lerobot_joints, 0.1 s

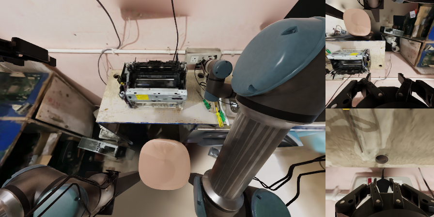R joints 82 -53 114 -200 -85 -5, 731 -254 77, 77 -2 -64, 1 100 -2, 46. L joints 72 -125 113 -103 -81 -16, 378 365 413, 46 1 -89, 0 100 1, 88. Camera 122 1 651, 43 2 -90, 2 -100 -1
{"right_j1.pos": 81.5, "right_j2.pos": -53.4, "right_j3.pos": 113.6, "right_j4.pos": -200.2, "right_j5.pos": -84.8, "right_j6.pos": -5.5, "right_grip.pos": 52, "left_j1.pos": 72.1, "left_j2.pos": -125.4, "left_j3.pos": 112.6, "left_j4.pos": -103.4, "left_j5.pos": -81.3, "left_j6.pos": -15.8, "left_grip.pos": 100}

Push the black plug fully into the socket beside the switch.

{"right_j1.pos": 81.4, "right_j2.pos": -52.8, "right_j3.pos": 112.9, "right_j4.pos": -200.0, "right_j5.pos": -84.3, "right_j6.pos": -5.2, "right_grip.pos": 7, "left_j1.pos": 72.1, "left_j2.pos": -125.4, "left_j3.pos": 112.6, "left_j4.pos": -103.4, "left_j5.pos": -81.3, "left_j6.pos": -15.8, "left_grip.pos": 100}
